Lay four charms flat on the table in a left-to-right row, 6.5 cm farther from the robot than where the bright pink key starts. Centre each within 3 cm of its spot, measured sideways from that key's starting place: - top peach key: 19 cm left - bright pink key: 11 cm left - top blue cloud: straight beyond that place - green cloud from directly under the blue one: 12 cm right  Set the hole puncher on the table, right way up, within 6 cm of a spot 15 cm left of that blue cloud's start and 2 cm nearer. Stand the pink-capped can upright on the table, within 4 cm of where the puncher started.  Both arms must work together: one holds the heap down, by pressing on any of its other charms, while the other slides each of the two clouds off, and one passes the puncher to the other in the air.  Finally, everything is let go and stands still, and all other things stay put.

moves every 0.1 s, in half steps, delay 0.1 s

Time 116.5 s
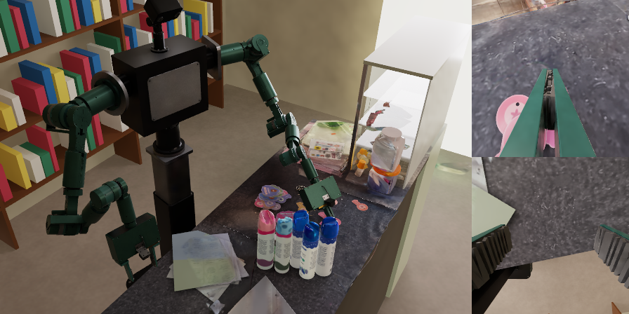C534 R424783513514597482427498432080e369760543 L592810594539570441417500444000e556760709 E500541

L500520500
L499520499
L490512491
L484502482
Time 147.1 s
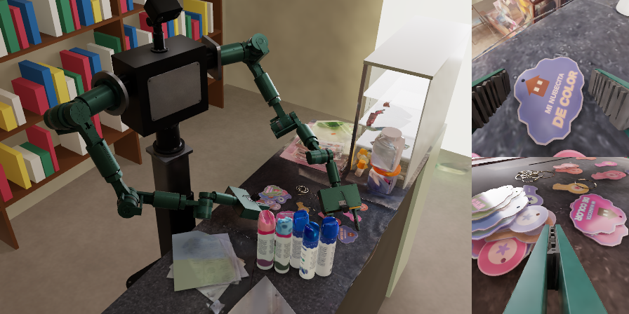C534 R530812622578551536542500409000e403761578 L604813587518565426402505480080e560758707 E500541

hold
hold
L498492509500502500500
L496482516500504500500
L497482521500506500500
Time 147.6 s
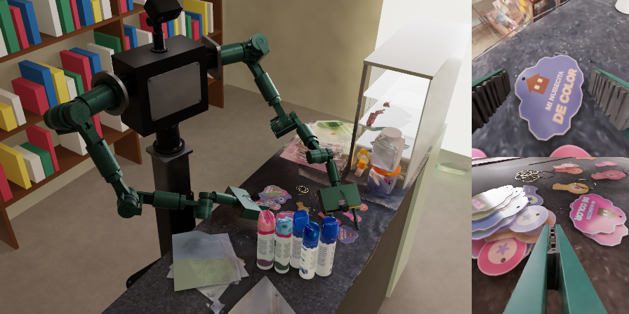C534 R530812622578551536542500409000e403761578 L604812588517565426402505482080e560758708 E500541

L495480520500506500500
L497482519499504501500
L498482517500508500500
L497482519500514500500
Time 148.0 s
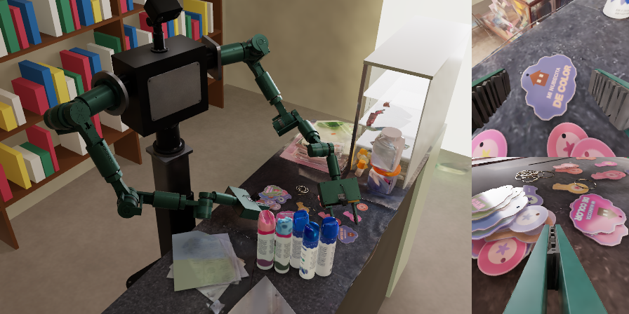C534 R530812622578551536541500409000e403761578 L603808592514565425401505486080e563758713 E500541

L497478519499514501500
L498480517499512501500
L498490509500506500500
L500498503
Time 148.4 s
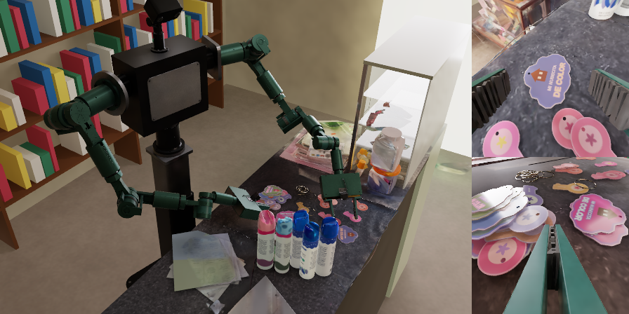C534 R530812622578551536541500409000e403761578 L603804596507565424400505495080e567757717 E500541

hold
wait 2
L495502506e498504509
L483508525499498499500e493514534
L463512550497498497500e482526567
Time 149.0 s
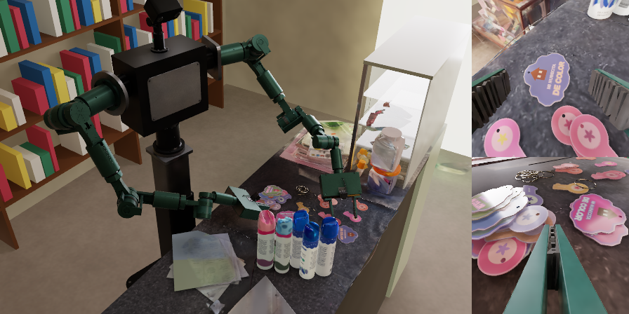C534 R530812622578551536541500409000e403761578 L601804597507565424400505495080e567758720 E500541

L444512571494496497500e473532595
L426500581490496499500e467528613
L412486588489500501500e465520622
L405472587487500502500e465510619
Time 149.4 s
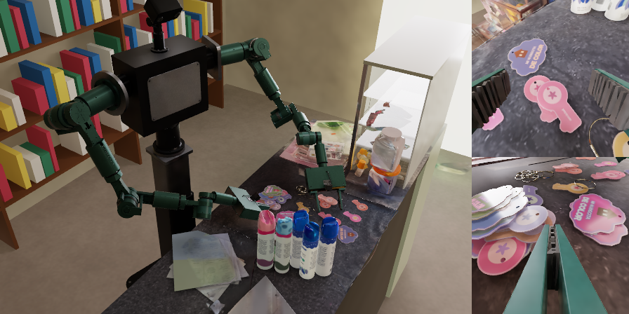C534 R530812622578551536541500409000e403761578 L588804611509560420400505493080e562763739 E500541

L410462578487500505500e470500608
L426464560490502505500e476494583
L455476538493502505500e485494552
L482492516e494498522
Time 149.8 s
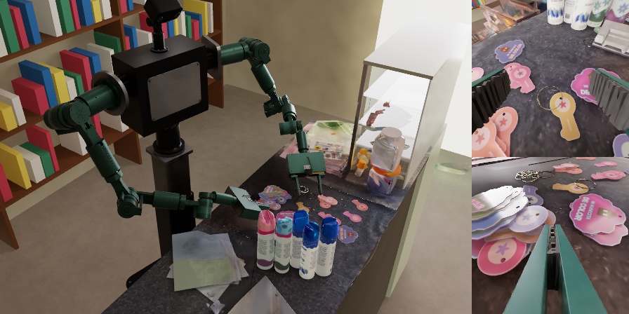C534 R530812622578551536541500409000e403761578 L571797625507553416400501493080e556763758 E500541

L497498503
hold
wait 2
L496502502e492504500
L485506505e480508504
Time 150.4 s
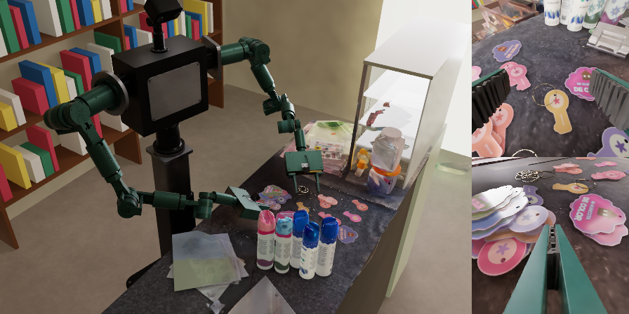C534 R530812622578551536541500409000e403761578 L570796626506552415400501493080e555763760 E500541

L469510507497504503500e468512509
L455512511496508504500e455516513
L446514515496508507500e441518517
L439516523495508509500e429518522
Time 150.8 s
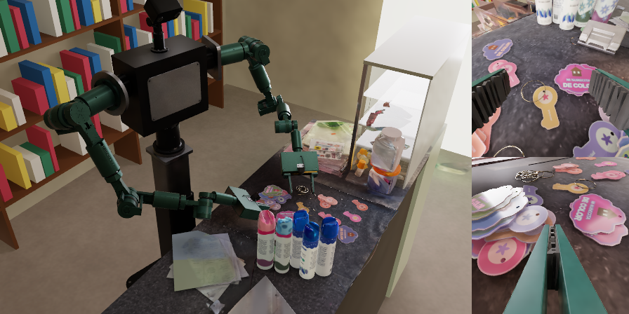C534 R530812622578551536541500409000e403761578 L563798628502551414400499497080e547766762 E500541

L438514527492506509500e418516528
L438514530490504508500e408512530
L441512535492502506500e402506530
L447512541492498506500e398500532
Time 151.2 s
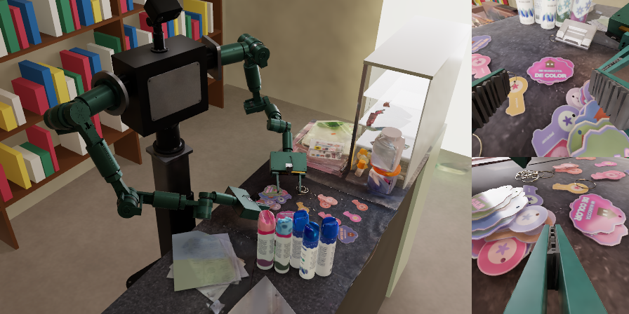C534 R530812622578551536541500409000e403761578 L550801634496546411400495502080e530769768 E500541

L454510545490496505500e398492532
L461510549492494503500e400486530
L471510550493492502500e402480527
L478510551497490500500e409476523
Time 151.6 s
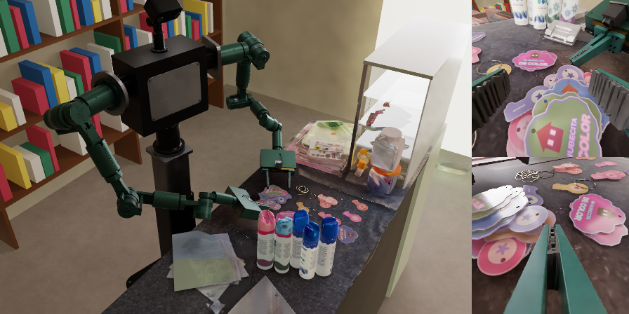C534 R530812622578551536541500409000e403761578 L541802643498540408400494500080e510767774 E500541

L483510549499488499500e417474520
L488508546499490499500e429474516
L492508539499492499500e442476510
L496506529499492499500e458482508
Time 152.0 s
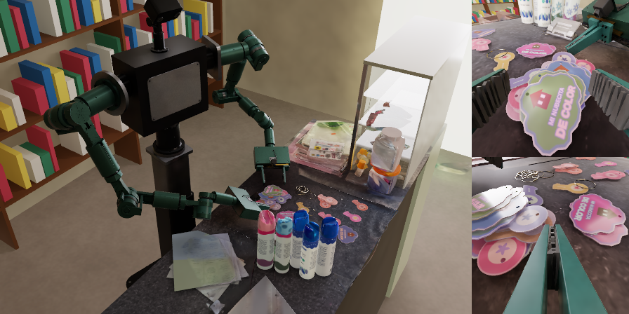C534 R530812622578551536541500409000e403761578 L539804653505538408400496493080e494762778 E500541

L497504519e476488505
L499502507e490496502
hold
hold
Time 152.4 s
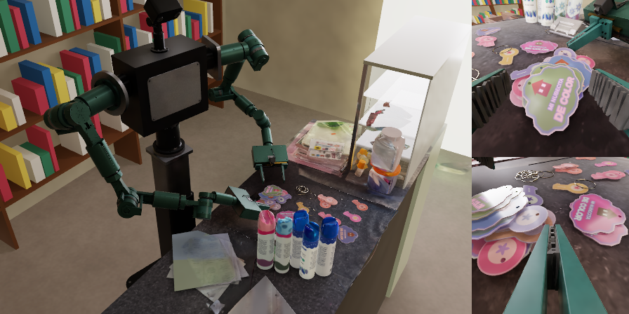C534 R530812622578551536541500409000e403761578 L538805656508538408401496490080e489760779 E500541

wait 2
L500504497503500500500
L500508494
L498508493504500498500
L500508494e514502505
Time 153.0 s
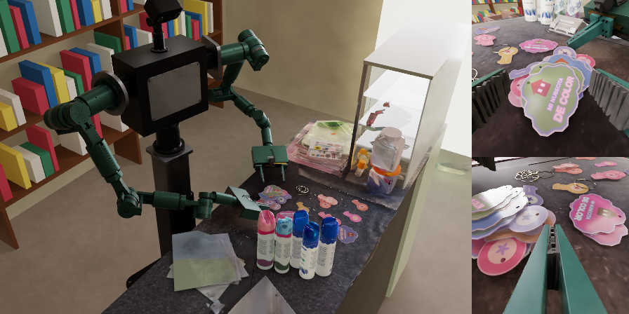C534 R530812622578551536541500409000e403761578 L538805655508539408401497490080e488760778 E500541

L500506494e523502510
L501506496501502499500
L500506497
L500506497503500500500
